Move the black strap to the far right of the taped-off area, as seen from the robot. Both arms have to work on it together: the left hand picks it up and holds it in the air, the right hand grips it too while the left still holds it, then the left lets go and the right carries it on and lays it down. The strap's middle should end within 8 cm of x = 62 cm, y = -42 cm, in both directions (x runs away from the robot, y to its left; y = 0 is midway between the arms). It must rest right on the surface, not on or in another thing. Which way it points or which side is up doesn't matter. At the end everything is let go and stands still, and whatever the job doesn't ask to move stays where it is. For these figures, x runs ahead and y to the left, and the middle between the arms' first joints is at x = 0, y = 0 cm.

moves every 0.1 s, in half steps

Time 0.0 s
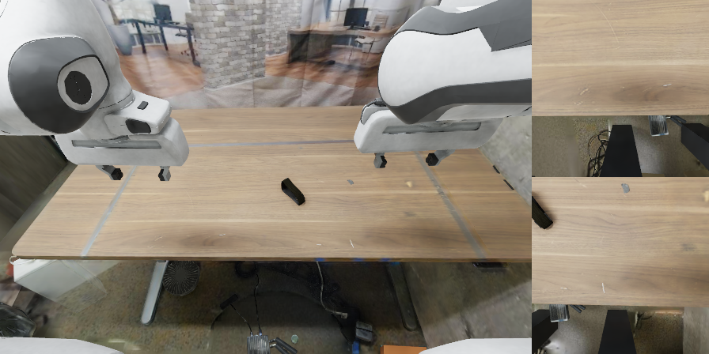C547 R560581331502600502600498501079e560497215 L438584330498600497600502496078e434497217

L513508506
L526516511500496500500
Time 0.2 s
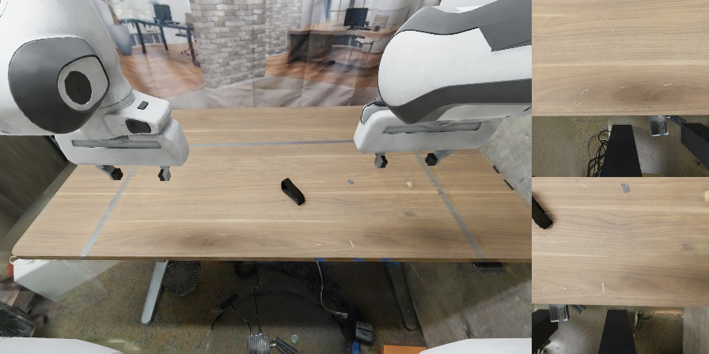C547 R560581331502600502600498501078e560497215 L438584330498600497600502496078e435497217

L561534527500490500500
L594554543500482500500
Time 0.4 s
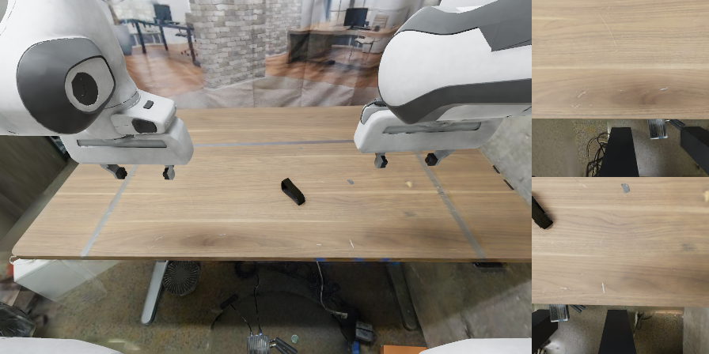C547 R560581331502600502600498501078e560497215 L440584331498600498600502497078e435497217

L627574558498474499500
L647588568496468499500
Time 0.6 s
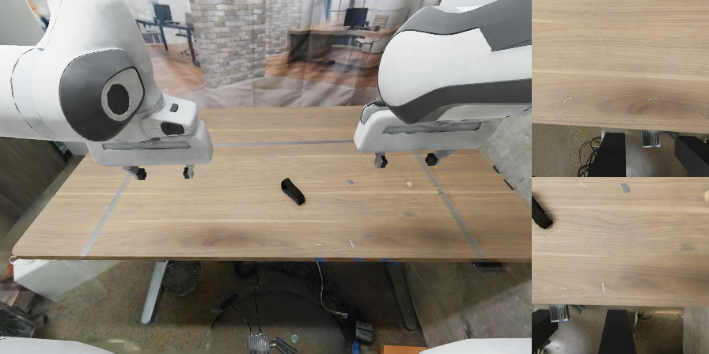C547 R560581331502600502600498501078e560497215 L450589335497600501600502505078e436494224

L655590576495460496500
L658590581495456496500
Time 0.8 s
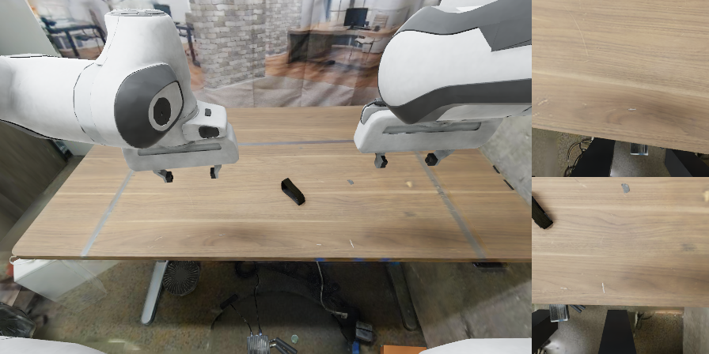C547 R560581331502600502600498501078e560497215 L461594339497600501599503514078e438492233

L657590585495452496500
L657588585495450495500
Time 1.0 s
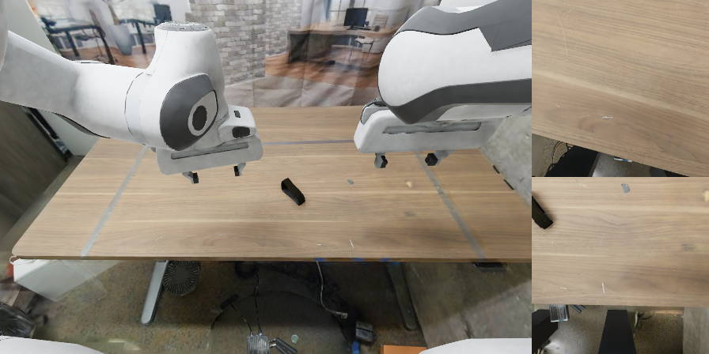C547 R560581331502600502600498501078e560497215 L472600344498600501597502526078e441491245

L657590583495450495500
L653592584497452497500
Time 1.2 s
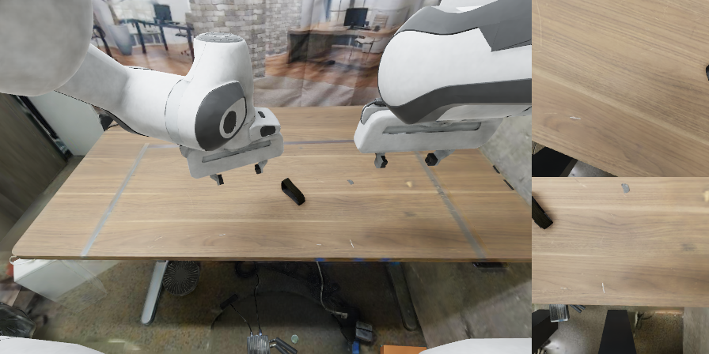C547 R560581331502600502600498501078e560497215 L484605349499600501592501538078e443491257

L651596584497456497500
L652600582497458497500
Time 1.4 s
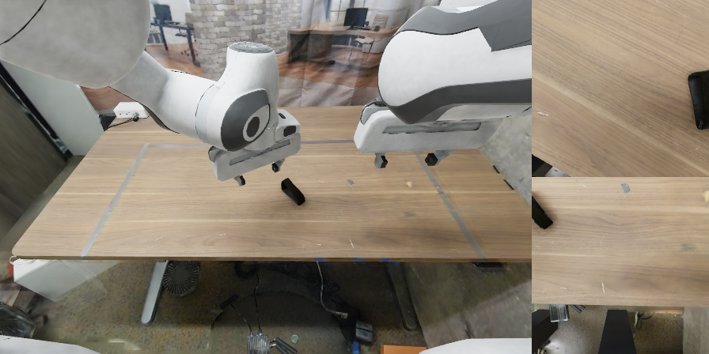C547 R560581331502600502600498501078e560497215 L494610354499600501588501548078e446493269

L644608578497464497500
L639614574497470497500
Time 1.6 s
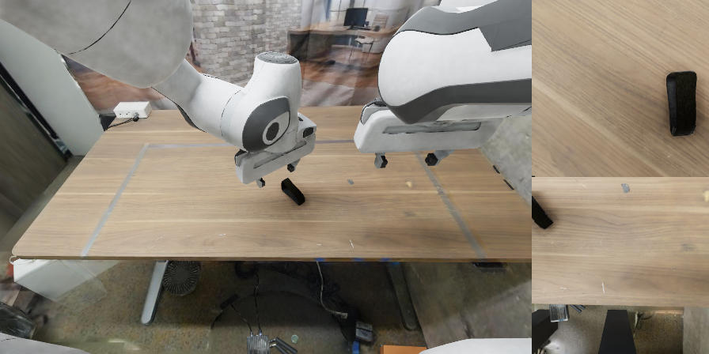C547 R560581331502600502600498501078e560497215 L505617359499600501583500556078e448498280

L615610565496480499500
L592604557498488499500
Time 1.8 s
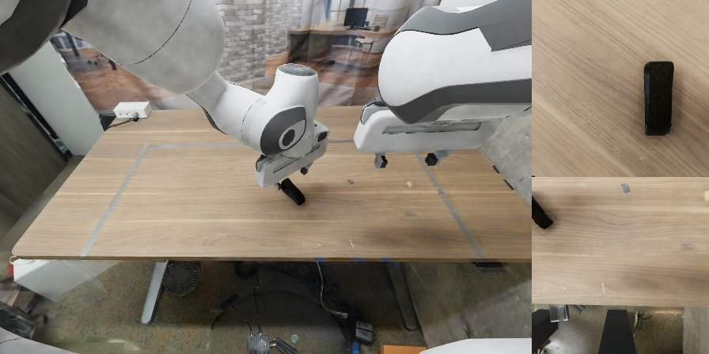C547 R560581331502600502600498501078e560497215 L513624362500600500580500560078e452503290

L560584546
L540566536
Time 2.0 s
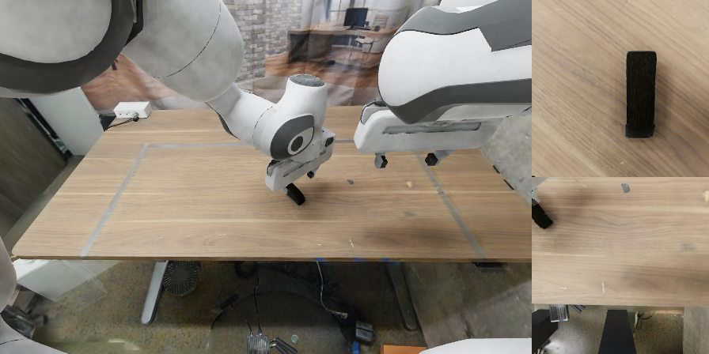C547 R560581331502600502600498501078e560497215 L517629364500600499579500561078e455507295

L520540524
L510522517
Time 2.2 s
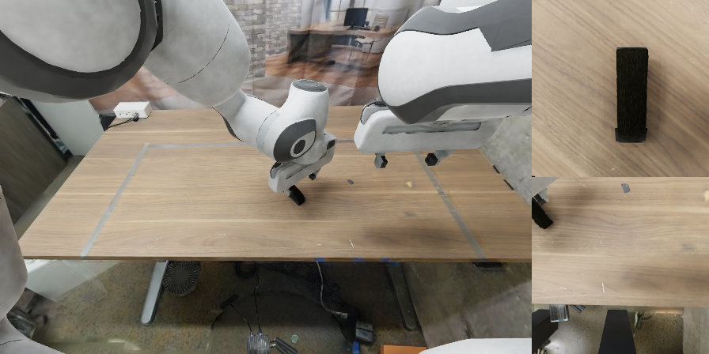C547 R560581331502600502600498501078e560497215 L519633366500600498579501561078e456510298

L505512512
L504508507
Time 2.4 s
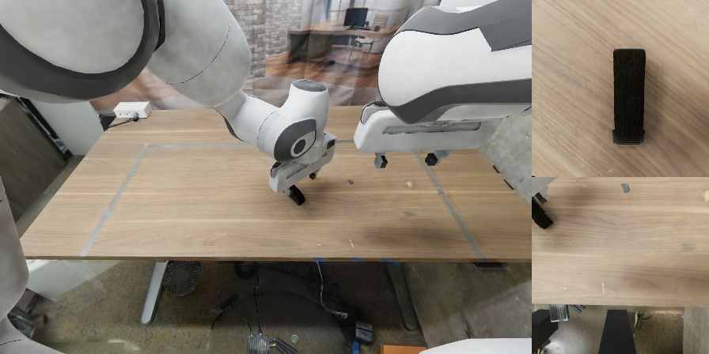C547 R560581331502600502600498501078e560497215 L519633367500600499579500561078e456510299

L504510507
L505510505
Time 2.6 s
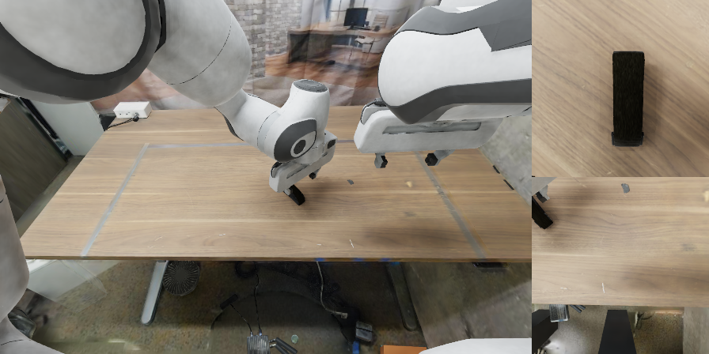C547 R560581331502600502600498501078e560497215 L520633367500600500579500561078e457510299

L503510503
L503508503
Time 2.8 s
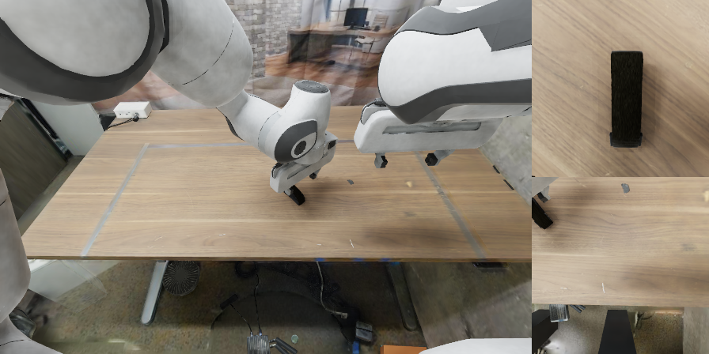C547 R560581331502600502600498501078e560497215 L520633367500600500579500562078e457510299

L501506502
hold
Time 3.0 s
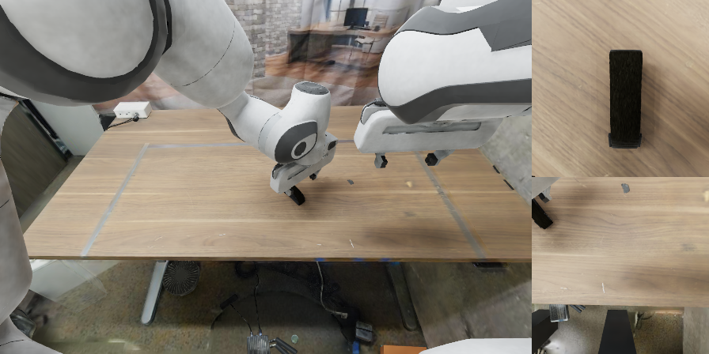C547 R560581331502600502600498501078e560497215 L520634367500600500579500562078e457511299

hold
hold
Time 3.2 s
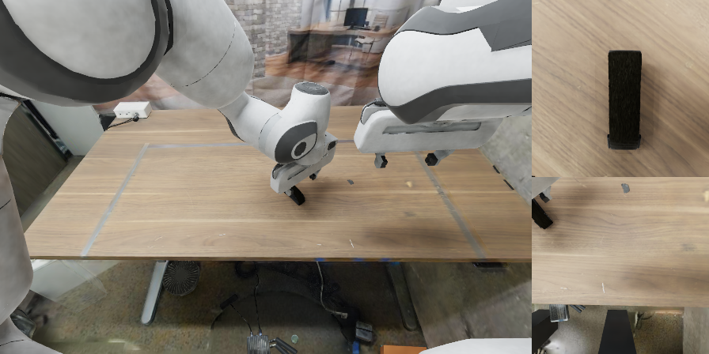C547 R560581331502600502600498501078e560497215 L520634367500600500579500562078e457511300

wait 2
L500516500
L499532502
L499564504500502500495
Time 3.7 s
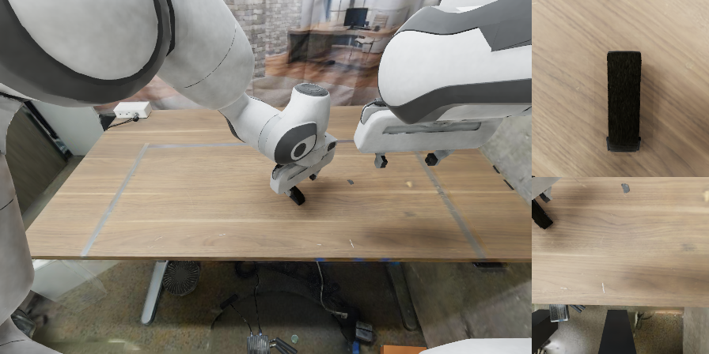C547 R560581331502600502600498501078e560497215 L520636368500600500579500561077e458512300

L500590506500502500495
L502594507498502499495
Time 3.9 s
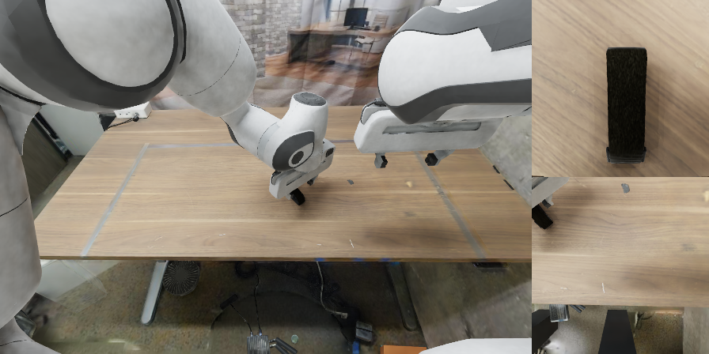C547 R560581331502600502600498501078e560497215 L519642368499600500579500561070e459515303

L505588505
L506564508498500499495
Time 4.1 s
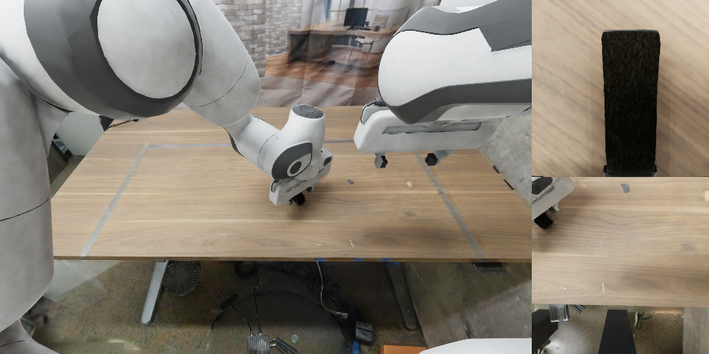C547 R560581331502600502600498501078e560497215 L519649368500600499580501561068e460519306

L506544508500500500495
L504520507502500501495
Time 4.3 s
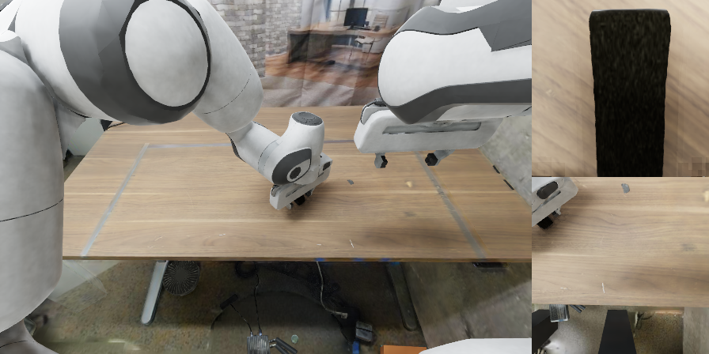C547 R560581331502600502600498501078e560497215 L520653368500600499580501560063e461521308

L505504505
L503496503502498501495
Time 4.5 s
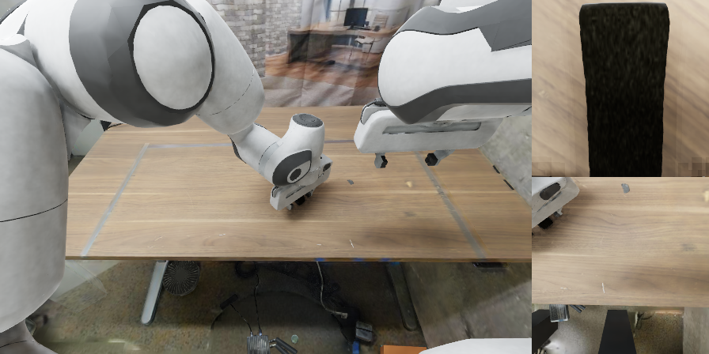C547 R560581331502600502600498501078e560497215 L520653368500600499580501560060e462522308

L501494502500498500495
L499496502500500500495
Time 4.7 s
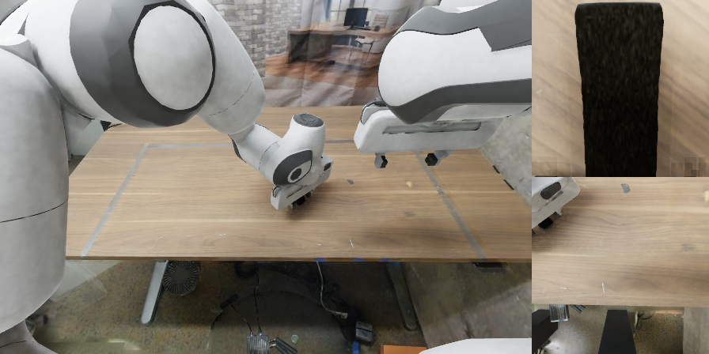C547 R560581331502600502600498501078e560497215 L520653368500600500579500561056e462522308

L499496502500500500495
L498496501500500500495
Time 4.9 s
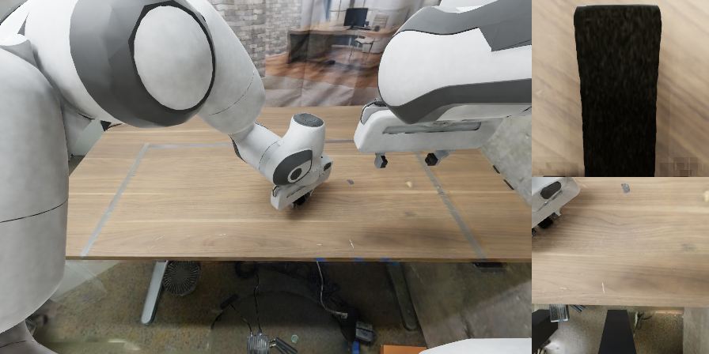C547 R560581331502600502600498501078e560497215 L520653369500600500579500561049e462522308

L498498499500500500495
L498498499500500500495
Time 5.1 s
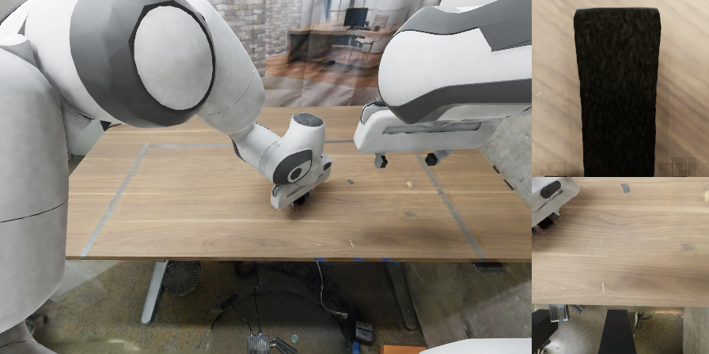C547 R560581331502600502600498501078e560497215 L520653369500600500579500561044e462522308

L498498499500500500495
L501498498500500500495
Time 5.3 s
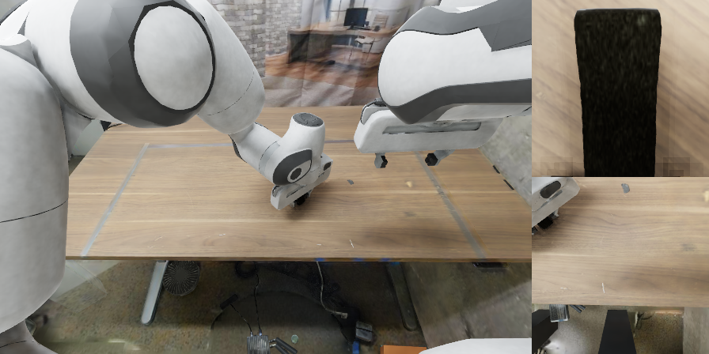C547 R560581331502600502600498501078e560497215 L520653369500600500579500561041e462522308

L501498498500500500495
L501498498500500500495
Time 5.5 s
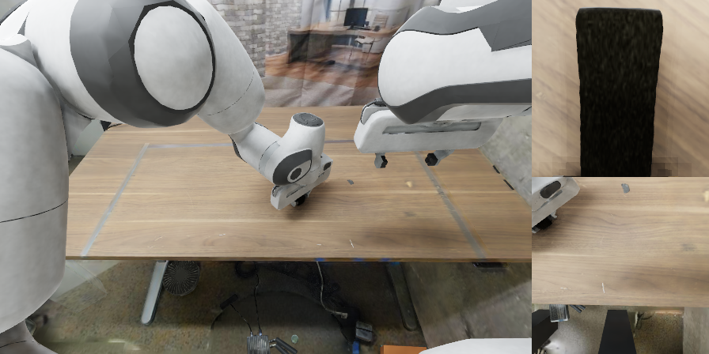C547 R560581331502600502600498501078e560497215 L520653369500600500579500561033e462522308

L501498498500500500495
L501498498500500500495
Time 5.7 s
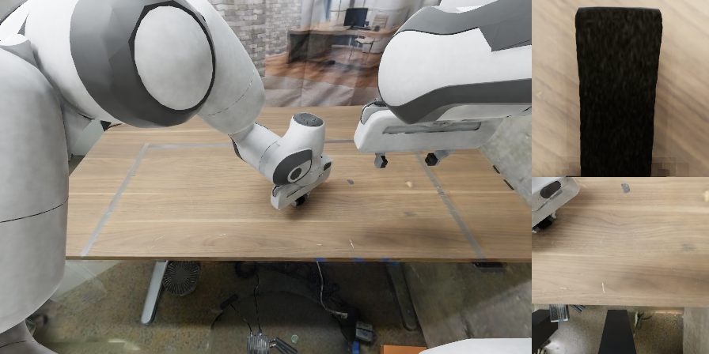C547 R560581331502600502600498501078e560497215 L520653369500600500579500561028e462522308

L499498498500500500495
L498498499500500500495
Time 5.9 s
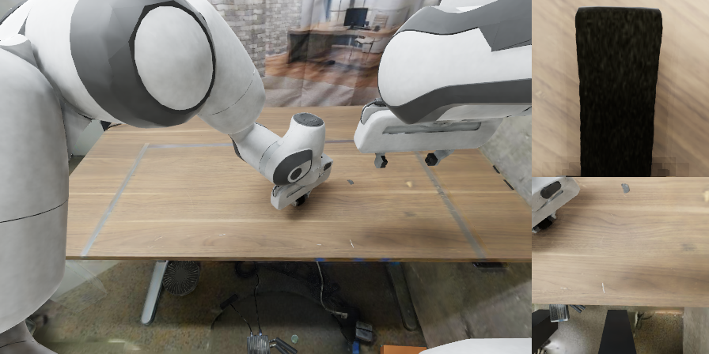C547 R560581331502600502600498501078e560497215 L520653369500600500579500561028e462522308

L498498499500500500495
L498482499500500500508
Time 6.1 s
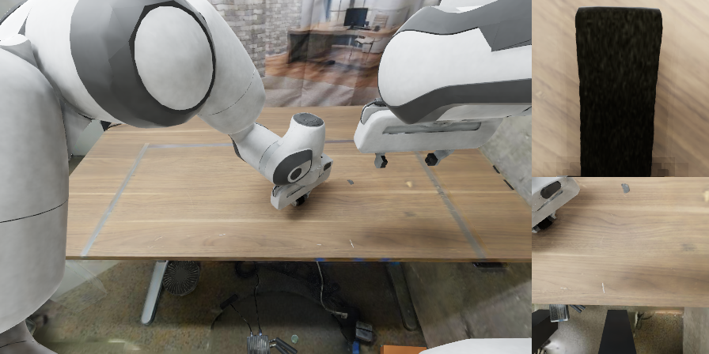C547 R560581331502600502600498501078e560497215 L520653369500600500579500561027e462522308

L498466501
L495452503505524497500
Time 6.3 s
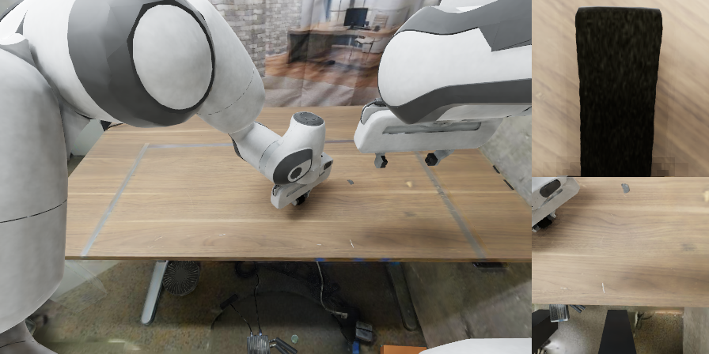C547 R560581331502600502600498501078e560497215 L520652369500600501580500560027e462521308

L493442504507548496500
R494504513501494502500 L487440503510576494500
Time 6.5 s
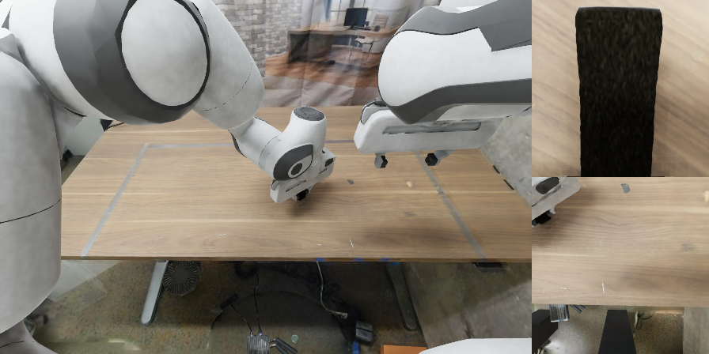C547 R560581332502600502600498501078e560497215 L521648371501600503587498550027e461520307

R491508526503486503500 L480444498512590493500
R482516551507466510500 L475452499515598492500
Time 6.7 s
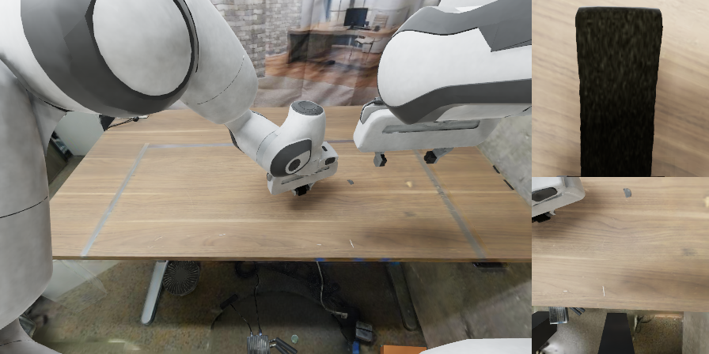C547 R560581333502600504600498505078e561497215 L521644372504600506596495529027e458518306

R474526572510446515500 L473458499515600492500
R470536587513428522500 L475462499515602492500
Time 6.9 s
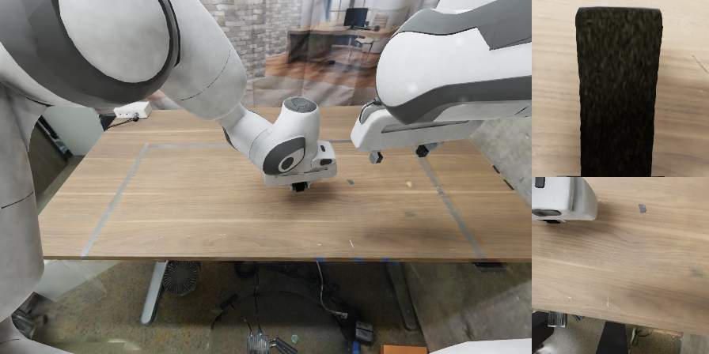C547 R558581337497600509598501519078e563496218 L520641373507599508600492504027e454516306

R469540595514418525500 L478464498515602492500
R473540598515412527500 L480464498517604492500
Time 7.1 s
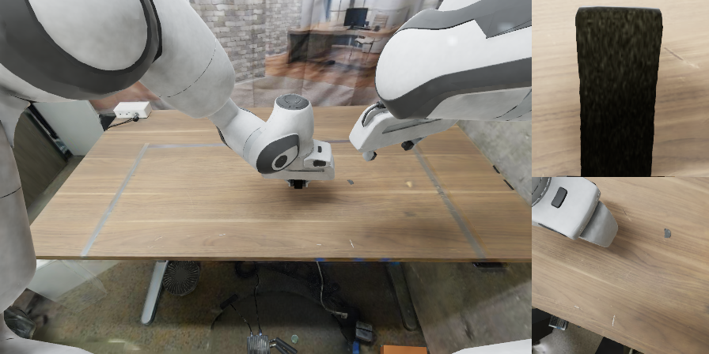C547 R556583341491599512594504535078e565495222 L519640373511599509598491484027e451515306

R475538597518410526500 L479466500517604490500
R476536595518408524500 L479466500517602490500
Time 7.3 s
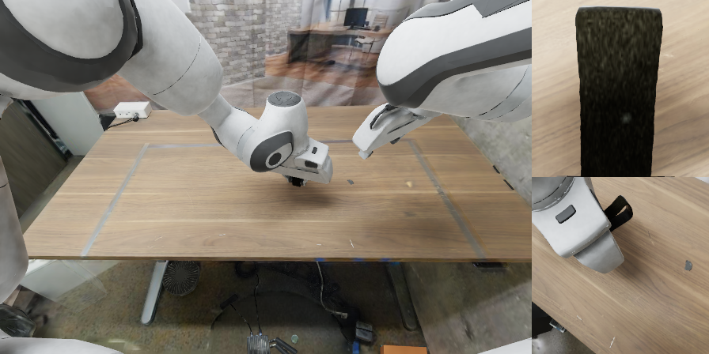C547 R553585349478597514579509561078e570493231 L517637374516598510588490453026e446515307

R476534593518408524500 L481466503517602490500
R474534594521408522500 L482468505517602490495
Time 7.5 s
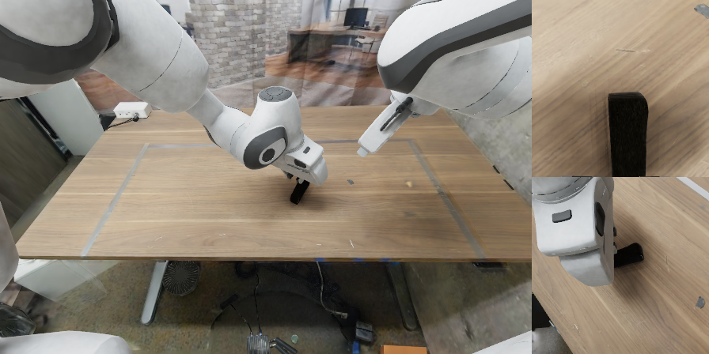C547 R552587354468594513561510579078e572492238 L516634375520597509573492432022e440514307

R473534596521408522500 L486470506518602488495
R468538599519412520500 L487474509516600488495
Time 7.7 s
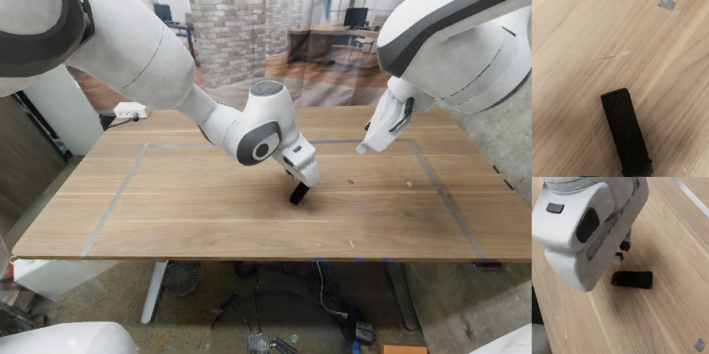C547 R549588360459590512540507591078e572491247 L515631376524597509553495415015e435514307

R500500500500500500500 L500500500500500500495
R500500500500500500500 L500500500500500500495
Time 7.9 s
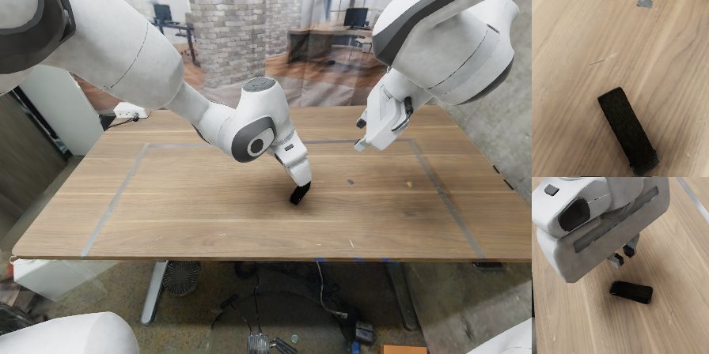C547 R549590364456589509530505595078e570491253 L513630376526596508544495410010e432515308

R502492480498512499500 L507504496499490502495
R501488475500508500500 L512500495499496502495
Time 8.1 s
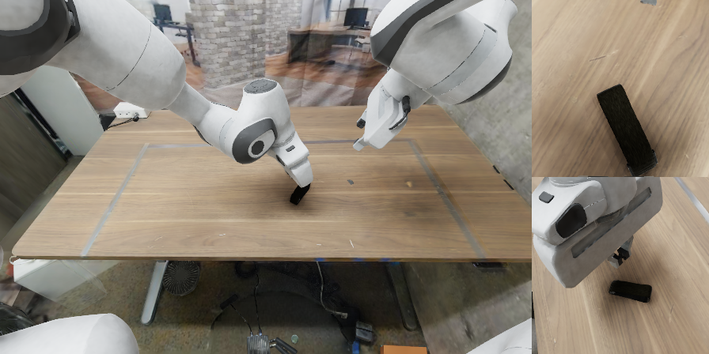C547 R549589364456589510533506594078e570491253 L514631375525596507546494412003e433515308

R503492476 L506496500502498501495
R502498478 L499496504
